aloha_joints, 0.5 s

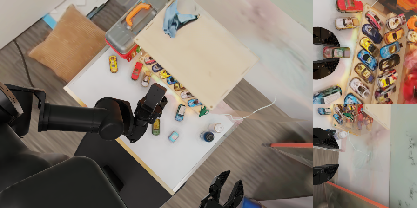R joints 29 -75 43 -135 -45 -12 -51, 269 -227 257, 81 11 -58, 15 -99 2, 35. L joints 7 19 -45 -88 53 7 55, 292 119 22, 52 16 -84, 29 -96 0, 27. Camera 208 26 1097, 6 7 -100, 74 -67 -1
[0.129, 0.328, -0.784, -1.530, 0.926, 0.122, 0.966, 0.25, 0.514, -1.304, 0.753, -2.352, -0.780, -0.204, -0.892, 0.34]

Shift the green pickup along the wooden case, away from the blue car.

[0.143, 0.356, -0.779, -1.609, 0.943, 0.152, 1.006, 0.15, 0.514, -1.304, 0.753, -2.352, -0.780, -0.204, -0.892, 0.35]
